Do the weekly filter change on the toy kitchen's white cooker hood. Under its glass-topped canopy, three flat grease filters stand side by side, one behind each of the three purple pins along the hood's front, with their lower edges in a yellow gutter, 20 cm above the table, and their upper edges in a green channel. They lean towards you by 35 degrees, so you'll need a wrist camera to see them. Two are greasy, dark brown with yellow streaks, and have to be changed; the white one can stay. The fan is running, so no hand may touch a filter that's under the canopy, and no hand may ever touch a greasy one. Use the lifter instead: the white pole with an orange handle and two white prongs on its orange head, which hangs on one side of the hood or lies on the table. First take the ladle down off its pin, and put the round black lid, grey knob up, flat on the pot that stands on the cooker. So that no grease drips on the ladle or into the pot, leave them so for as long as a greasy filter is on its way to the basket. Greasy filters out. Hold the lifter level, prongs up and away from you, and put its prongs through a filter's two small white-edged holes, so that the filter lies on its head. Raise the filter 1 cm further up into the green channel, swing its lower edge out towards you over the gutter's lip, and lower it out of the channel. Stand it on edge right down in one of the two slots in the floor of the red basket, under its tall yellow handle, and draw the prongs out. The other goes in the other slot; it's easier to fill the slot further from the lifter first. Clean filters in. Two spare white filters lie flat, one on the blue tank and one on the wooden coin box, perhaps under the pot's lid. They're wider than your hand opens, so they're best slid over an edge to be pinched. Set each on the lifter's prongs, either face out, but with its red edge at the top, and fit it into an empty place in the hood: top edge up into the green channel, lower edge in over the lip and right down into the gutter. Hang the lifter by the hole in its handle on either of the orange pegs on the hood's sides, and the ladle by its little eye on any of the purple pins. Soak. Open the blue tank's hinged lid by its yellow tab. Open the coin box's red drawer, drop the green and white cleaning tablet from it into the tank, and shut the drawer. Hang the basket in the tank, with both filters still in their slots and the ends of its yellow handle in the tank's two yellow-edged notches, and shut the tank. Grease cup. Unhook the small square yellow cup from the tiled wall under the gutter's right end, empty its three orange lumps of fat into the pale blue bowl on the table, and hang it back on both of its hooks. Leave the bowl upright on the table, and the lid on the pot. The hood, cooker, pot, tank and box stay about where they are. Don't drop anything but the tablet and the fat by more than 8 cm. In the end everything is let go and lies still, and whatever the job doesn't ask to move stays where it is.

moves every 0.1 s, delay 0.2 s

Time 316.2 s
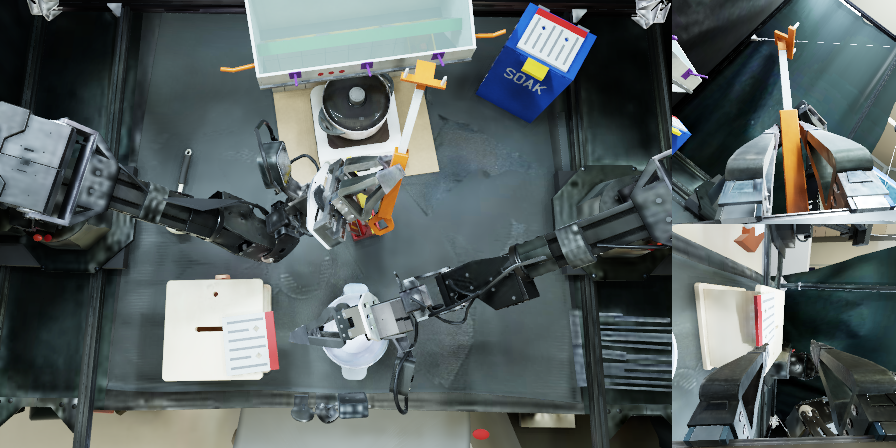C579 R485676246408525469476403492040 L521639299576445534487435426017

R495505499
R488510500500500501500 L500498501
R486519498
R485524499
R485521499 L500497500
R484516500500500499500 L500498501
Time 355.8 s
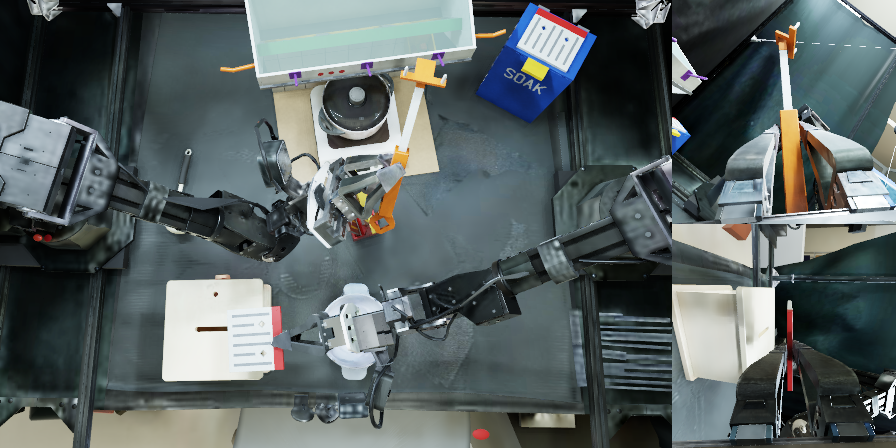C579 R478674244406521475479402495005 L521638299576445535486434426017

R502501501
R502501502
R502501501
R502501502
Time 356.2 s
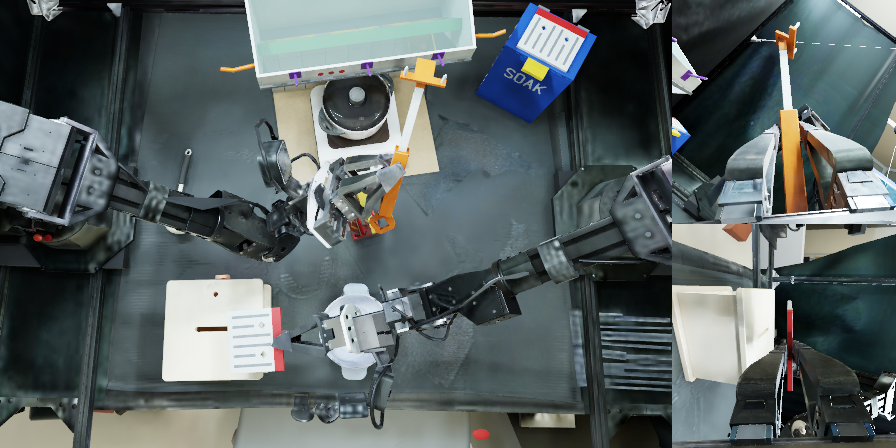C579 R478674244406522474479402494005 L521638299576445535486434426017

R502501502
R502501502
R502500502
R501500502
R501500502
R501500502
R502500501
R502500502
R501499501
R502500502
R501500501
R501500502
R501499501
R501499501
R501500502
R501499501
R501498501
R501500501
R501499502
R501499501
R501484501498498499496
R502466501496495498496
R505453508497494494496
R508446514500495493496
R511443523504499492496
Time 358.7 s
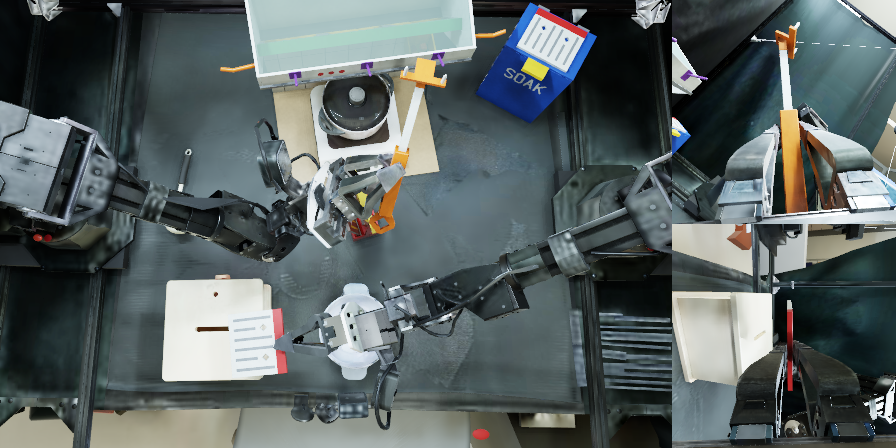C579 R480667244408525468475403497005 L521638299576445535486434426017

R514443529507502492497
R518444530507504492497
R520445528506505492497
R521449529506509492497
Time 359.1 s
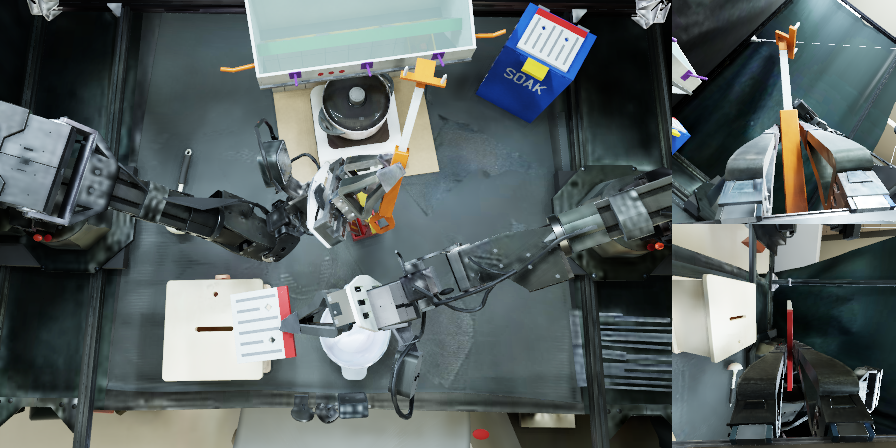C579 R485648253412536471465407491005 L521638299576445535486434426017

R522452530507512492497
R519455538509517495497
R517457543509520497497
R516460546509523498497
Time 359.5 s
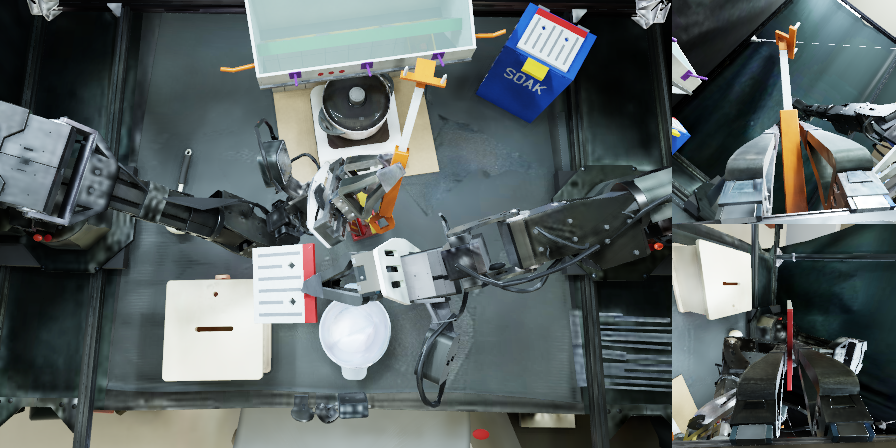C579 R493631265413547487454412492005 L521638299576445535486434426017

R515460548509525499497
R515464547508528500497
R515468547508531500497
R516470545507532501497
